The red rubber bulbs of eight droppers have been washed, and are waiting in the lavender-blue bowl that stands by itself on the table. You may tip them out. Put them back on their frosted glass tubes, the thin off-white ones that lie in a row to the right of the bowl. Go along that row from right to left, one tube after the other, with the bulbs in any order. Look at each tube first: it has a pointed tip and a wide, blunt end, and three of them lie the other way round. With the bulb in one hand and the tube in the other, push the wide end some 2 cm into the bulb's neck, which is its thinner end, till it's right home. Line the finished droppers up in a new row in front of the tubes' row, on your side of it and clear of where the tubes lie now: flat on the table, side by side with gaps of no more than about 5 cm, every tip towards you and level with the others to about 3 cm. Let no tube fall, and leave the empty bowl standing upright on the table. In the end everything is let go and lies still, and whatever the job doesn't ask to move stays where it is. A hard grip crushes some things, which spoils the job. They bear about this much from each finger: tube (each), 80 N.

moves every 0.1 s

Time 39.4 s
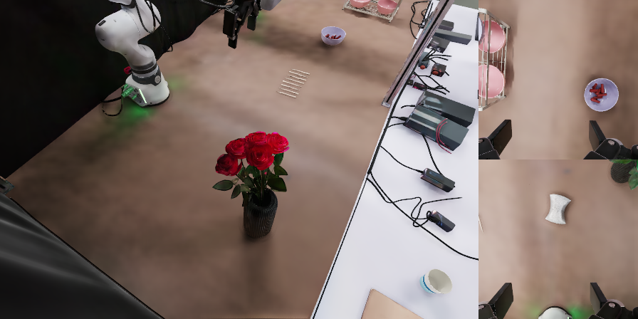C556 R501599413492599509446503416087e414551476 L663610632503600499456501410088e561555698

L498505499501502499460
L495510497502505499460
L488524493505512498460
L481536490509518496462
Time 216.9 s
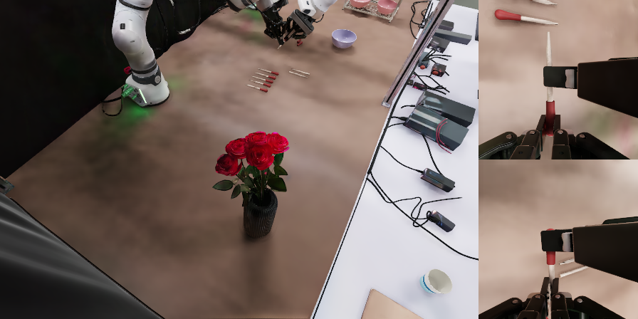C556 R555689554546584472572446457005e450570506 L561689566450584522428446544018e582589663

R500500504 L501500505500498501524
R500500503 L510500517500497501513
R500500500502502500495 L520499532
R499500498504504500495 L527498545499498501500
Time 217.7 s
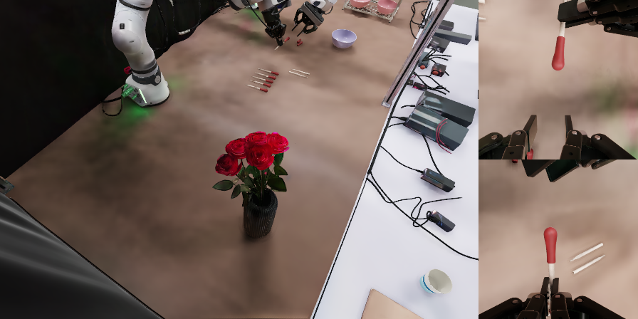C556 R553691554538590477557458429005e451570504 L576689581452586517427450546036e585579676

R477503478529554506495 L527499544489510483500
R473505477528557507495 L528502544489512480500
R469512477525560509495 L532508545490513477500
R466518478523561510495 L534514545490513476500
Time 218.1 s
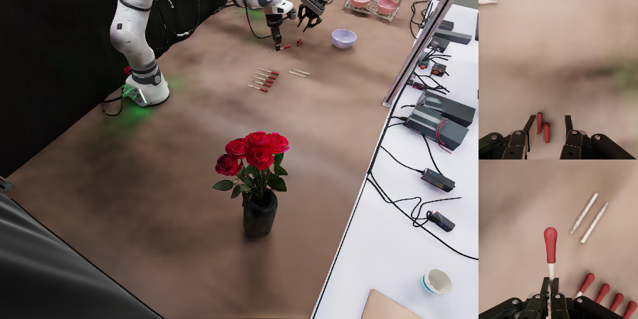C556 R549695548520597488504486401005e452570500 L584689590468594510425468557036e579569686

R468525481518554511495 L535520545491513476494
R471531484515548511495 L534524545492514477494
R478536489510534508495 L530526541493513479495
R484539493507523506495 L527526537494512481500
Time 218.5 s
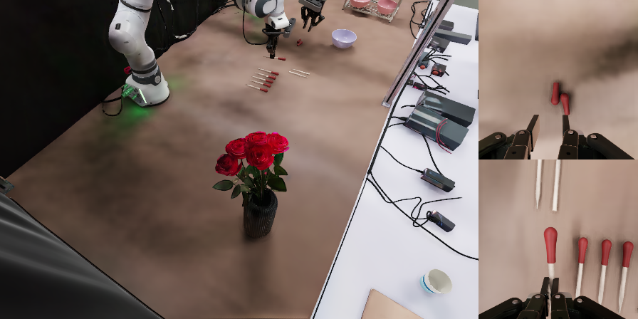C556 R543703544507600495460498409005e454571497 L594696599488599503426489567030e574562691

R488537497504512504495 L520523529496510485500
R490533499502506503495 L514520522497508488500
R493524500501503502495 L507513514498506492500
R495516500 L503507509499504494500
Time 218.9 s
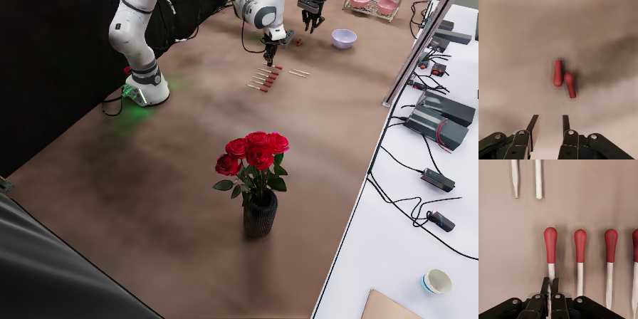C556 R541713543503600498453499412005e458575496 L599701605496600500429497571030e573562692

R497508500 L500503505500504495500
R499504500 L499501503500503495500
R499502500 L498500503500503496500
R499502500 L499500503500502496500
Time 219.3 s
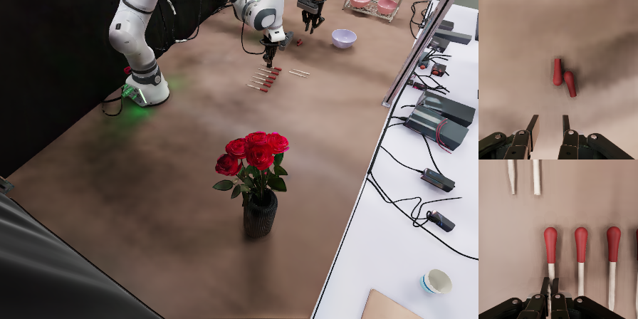C556 R540715543503600498452500412005e458576497 L599702605498600500431498572030e573561692

R499502499500500499516 L499500504500501496500
R500502499500500499516 L499500504
R499502499500500500516 L499499503
R498502498499500500505 L499499502
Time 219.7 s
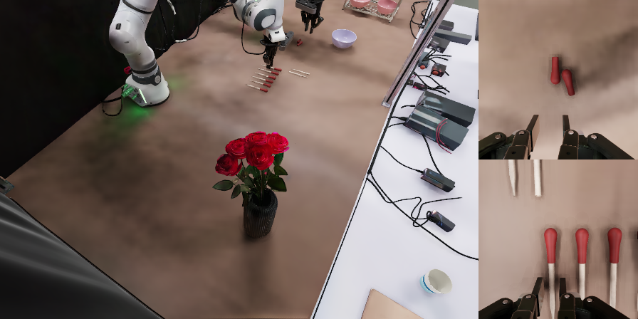C556 R541715543503600498452500412021e459576497 L599702606500600500431500573030e572561692

R498501499
R498501499
hold
hold
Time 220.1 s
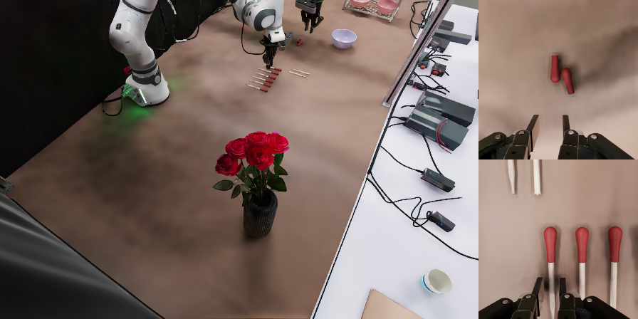C556 R540716543503600498452500412021e458576497 L599702606501600500431501573030e571560692

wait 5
R499493499
R500486499
R501474499500498500500
R502462498500497500500
R509458495500485501500
R514459490499474502500
